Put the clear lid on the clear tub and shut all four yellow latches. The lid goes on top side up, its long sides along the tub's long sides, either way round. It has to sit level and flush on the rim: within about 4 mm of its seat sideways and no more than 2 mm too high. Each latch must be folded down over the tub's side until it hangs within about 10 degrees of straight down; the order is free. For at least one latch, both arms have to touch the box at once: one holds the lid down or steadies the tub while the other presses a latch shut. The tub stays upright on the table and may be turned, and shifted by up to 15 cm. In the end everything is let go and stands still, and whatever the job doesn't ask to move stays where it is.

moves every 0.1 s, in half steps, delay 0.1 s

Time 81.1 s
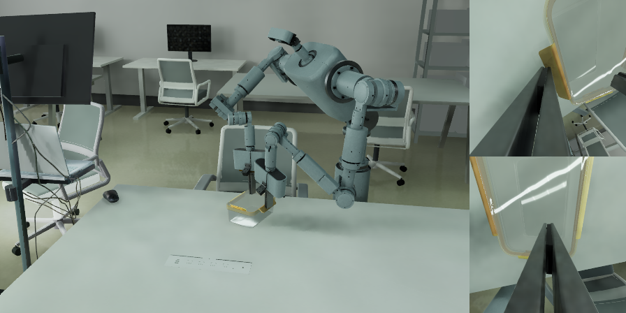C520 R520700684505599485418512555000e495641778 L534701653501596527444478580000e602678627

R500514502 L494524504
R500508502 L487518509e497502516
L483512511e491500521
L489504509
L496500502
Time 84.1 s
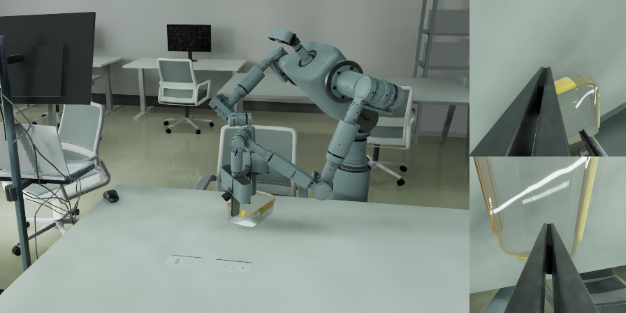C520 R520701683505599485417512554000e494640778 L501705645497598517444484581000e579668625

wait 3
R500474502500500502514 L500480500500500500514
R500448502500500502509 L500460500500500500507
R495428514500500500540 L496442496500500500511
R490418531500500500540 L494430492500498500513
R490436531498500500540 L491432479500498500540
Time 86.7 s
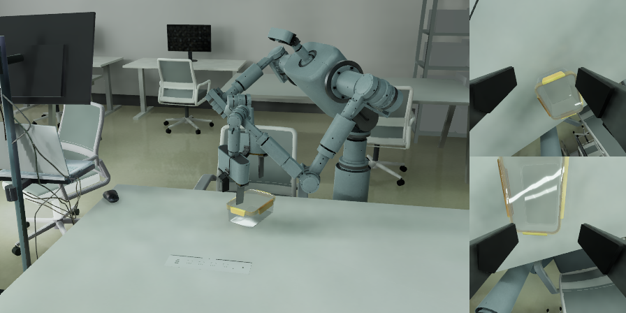C520 R519683692504599486417511554088e488635781 L499682638498598517444484581087e568660622

done
